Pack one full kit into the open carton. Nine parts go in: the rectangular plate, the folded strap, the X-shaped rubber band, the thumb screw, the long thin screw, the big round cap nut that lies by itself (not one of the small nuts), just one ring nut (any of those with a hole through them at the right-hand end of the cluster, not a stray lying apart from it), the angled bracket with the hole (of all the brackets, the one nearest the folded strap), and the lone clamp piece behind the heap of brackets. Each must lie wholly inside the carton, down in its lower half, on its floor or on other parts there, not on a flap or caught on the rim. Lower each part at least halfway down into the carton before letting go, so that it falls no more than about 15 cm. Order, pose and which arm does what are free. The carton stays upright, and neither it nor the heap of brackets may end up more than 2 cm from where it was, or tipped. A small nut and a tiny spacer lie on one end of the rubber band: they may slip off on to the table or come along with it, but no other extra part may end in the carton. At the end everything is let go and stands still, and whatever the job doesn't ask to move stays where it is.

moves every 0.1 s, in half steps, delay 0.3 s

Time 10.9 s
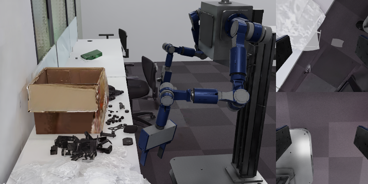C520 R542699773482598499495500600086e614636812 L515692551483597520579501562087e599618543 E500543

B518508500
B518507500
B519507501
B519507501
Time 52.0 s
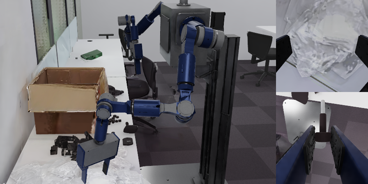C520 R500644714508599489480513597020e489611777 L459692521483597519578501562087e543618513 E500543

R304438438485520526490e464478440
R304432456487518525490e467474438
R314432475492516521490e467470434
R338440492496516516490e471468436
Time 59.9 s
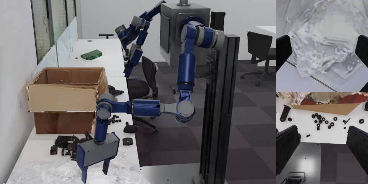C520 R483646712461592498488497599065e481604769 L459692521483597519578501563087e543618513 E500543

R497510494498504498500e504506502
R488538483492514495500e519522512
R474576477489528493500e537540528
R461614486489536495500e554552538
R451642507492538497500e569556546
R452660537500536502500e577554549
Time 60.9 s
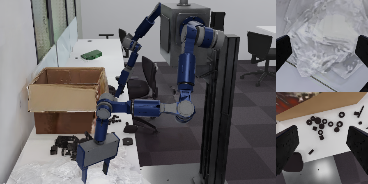C520 R470682712463593504522505597065e498617780 L459692521483597519578501563087e543618513 E500543

R502528520e513504508
R500506504
hold
hold
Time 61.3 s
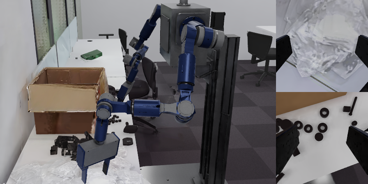C520 R469703725460591512528500596065e508622786 L459692521483597519578501563087e543618513 E500543

hold
R496510500500498500493
R492522503500498500493
R489524505500500500487
R487524505500500502487
R490526503500500502487
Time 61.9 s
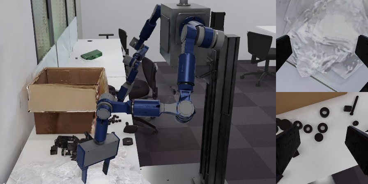C520 R468704725460591511528501596060e508622786 L459692521483597519578501563087e543618513 E500543

R490526503502500500487
R492520503500500500489
R492520503500500500494
R490524503
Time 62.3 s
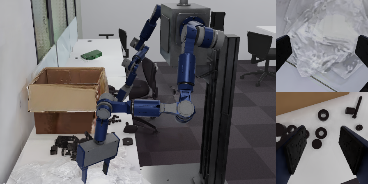C520 R466709727459590512529500596041e509623786 L459692521483597519578501563087e543618513 E500543

R490524503
R490522503
R492518503
R494514501
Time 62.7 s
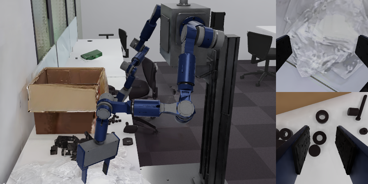C520 R463714727459590513529500596034e509623785 L459692521483597519578501563087e543618513 E500543

R496512500
R496512500
R496506498500500500493
R496502496500500500493
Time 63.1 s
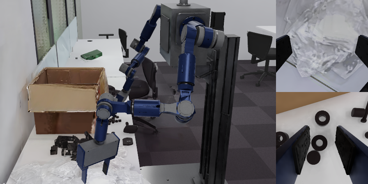C520 R462717728459590513529500596034e510624785 L459692521483597519578501563087e543618513 E500543

R498500496500500500487
R500500498500500500487
R500500500500500500487
R500500500500500500493
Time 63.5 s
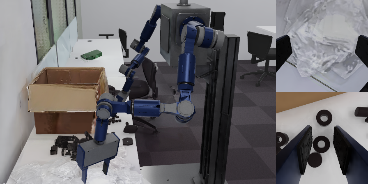C520 R461719727459590512529500596025e510624784 L459692521483597519578501563087e543618513 E500543

R500500500500500500493
R506490499500500500493
R510480497
R508480497
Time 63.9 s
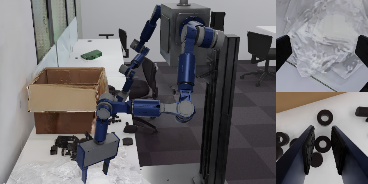C520 R461719727459590512529500596021e510625784 L459692521483597519578501563087e543618513 E500543

R508480499
R510476497
R512474497
R512474497
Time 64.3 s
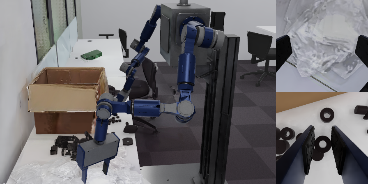C520 R463715726459591512528500596021e510624784 L459692521483597519578501563087e543618513 E500543

R506484499
R502496500
hold
hold
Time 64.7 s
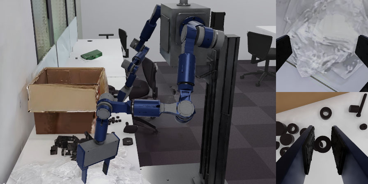C520 R466710725459591512528500596021e509624785 L459692521483597519578501563087e543618513 E500543

hold
R503496494498500498490e498498500
R512484483495502493490e492496497
R524464468491506489490e485494492
R537446454488508483490e477494487
R553430444487506476490e472492483
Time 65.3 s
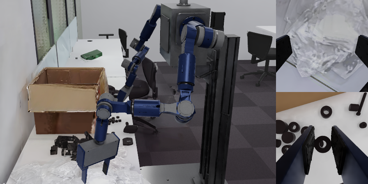C520 R467709724461591511528500596021e509623785 L459692521483597519578501563087e543618513 E500543

R567414439485500472490e468488480
R581400443485494472490e466484480
R590392456489488473490e462482478
R595388475493480473490e462480476
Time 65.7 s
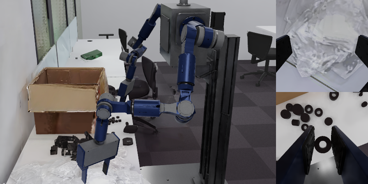C520 R477697715475597505533504594021e504621783 L459692521483597519578501563087e543618513 E500543

R593390494497476475490e464480478
R585398514500472480490e466480478
R573412530504468486490e468478480
R558426543505468492490e472480483
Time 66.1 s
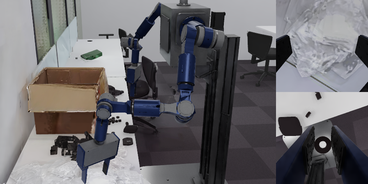C520 R496674708496600497524504597021e497617779 L459692521483597519578501563087e543618513 E500543

R541442543507472495490e477484485
R526460537506480499490e483488488
R514478522504488500490e491492493
R505492509e496496498
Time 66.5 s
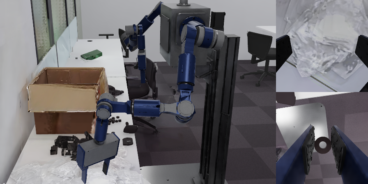C520 R510656715506600500502500600021e491613775 L459692521483597519578501563087e543618513 E500543

hold
hold
hold
hold
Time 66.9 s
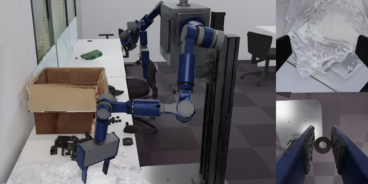C520 R513652718506600502494498600021e488612773 L459692521483597519578501563087e543618513 E500543

R489500493e498498500
R455496473495502506490e492492497
R409486450488506513490e485486492
R367472433484508516490e477478487
R333458429484508520490e472470483
R306440436483508524490e468464480
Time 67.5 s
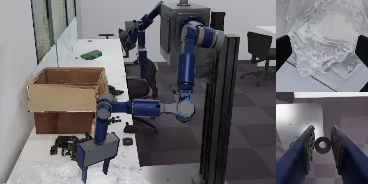C520 R506651715503600500496500600021e487610772 L459692521483597519578501563087e543618513 E500543

R294422449483508526490e468462480
R296410469483508528490e470460481
R310406489485508526490e472460483
R335410504487506523490e476462483
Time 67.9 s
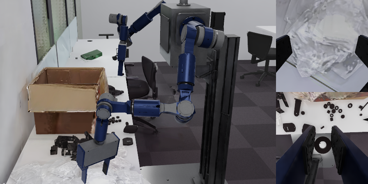C520 R470641701487598488499512599021e481604769 L459692521483597519578501562087e543618513 E500543

R366420513490504517490e479466486
R404438515494504513490e485472488
R445464510497502508490e491484493
R479488504e496494498
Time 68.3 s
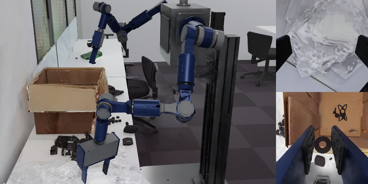C520 R432622699469593479500522598021e476596766 L459692521483597519578501563087e543618513 E500543

R496498502
hold
hold
hold
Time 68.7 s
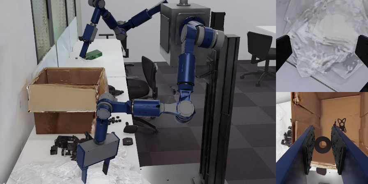C520 R422616701465591478501524597021e474593764 L459692521483597519578501563087e543618513 E500543

R494510495e502506498
R477538487498500498490e507520493
R460578479496500496490e513538487
R448618476e522554482
R446654480500500496490e531562479
R455686491504500496490e537568476
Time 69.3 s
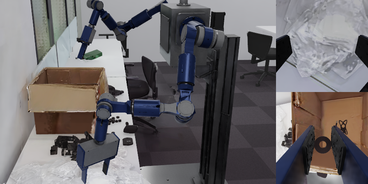C520 R418620699465591477500525597021e475596763 L459692521483597519578501563087e543618513 E500543

R472704503508498497490e543570477
R493712511512494497490e545566475
R514702518516490498490e545558477
R528676519516490498490e541548478
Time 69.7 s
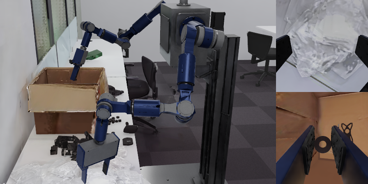C520 R407654696466592478500524597021e481608759 L459692521483597519578501563087e543618513 E500543

R530634517512490497490e532534483
R523578511506494499490e519520490
R510530503e508508497
R502506500
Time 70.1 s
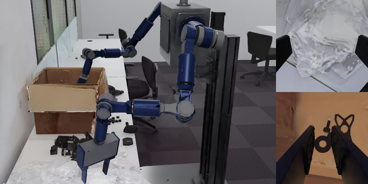C520 R409693700469594486494513599021e490619755 L459692521483597519578501563087e543618513 E500543

hold
hold
hold
hold
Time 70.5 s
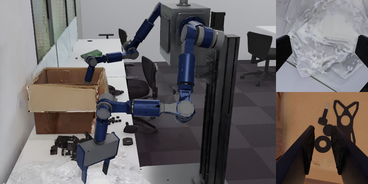C520 R412701701470595487492511599021e492622754 L459692521483597519578501562087e543618513 E500543

R500500500500500500540
R500500500500500500540
R500500500500500500526
R500500498500500500506
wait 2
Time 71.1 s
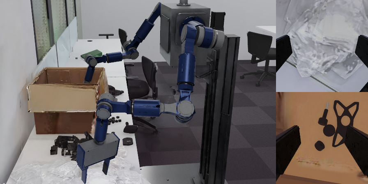C520 R412701701470595487492511599062e492622754 L459692521483597519578501562087e543618513 E500543

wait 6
R496488500e496496500
R487452492496502500500e488488503
R479404486492506501500e477478509
R478360481490506503500e470468515
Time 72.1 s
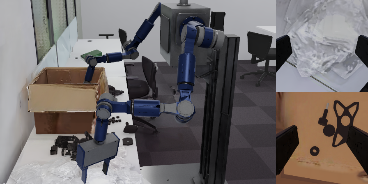C520 R412700701470595487492511599066e492621754 L459692521483597519578501562087e543618513 E500543

R486332484489506505500e466460518
R499314488489504505500e464454520
R519310496491502505500e461448522
R535318508495500506500e463446522
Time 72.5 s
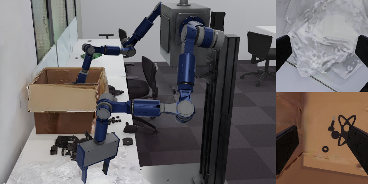C520 R409677697469593482495517598066e487616756 L459692521483597519578501563087e543618513 E500543

R548336518501498508500e467446522
R553362526503498508500e473450521
R553392530505498507500e480458518
R541424527505500507500e485468512
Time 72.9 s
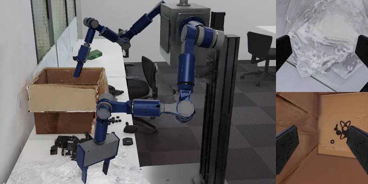C520 R414639697465591478496522598066e480606760 L459692521483597519578501563087e543618513 E500543

R526456517504500504500e491482507
R509484509e498492504
hold
hold
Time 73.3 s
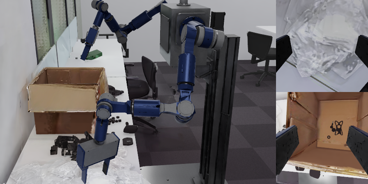C520 R424618702461590481493518598066e476598763 L459692521483597519578501563087e543618513 E500543

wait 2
R506504497e500502500
R521512492504498500500e502500504
R540524484508496501500e503500508
R563538481510494501500e505500513
